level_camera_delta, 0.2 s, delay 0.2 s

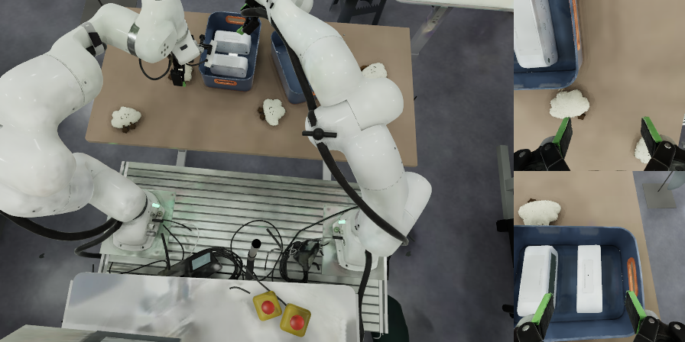R -43 954 812, -59 81 7, 13 1 99, 82. L -224 956 609, 0 100 0, -12 0 -99, 82. Camera 1115, 1 96 28, 100 -1 0

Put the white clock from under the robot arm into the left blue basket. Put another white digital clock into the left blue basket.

R504500497500499499501 L500500500500500500501
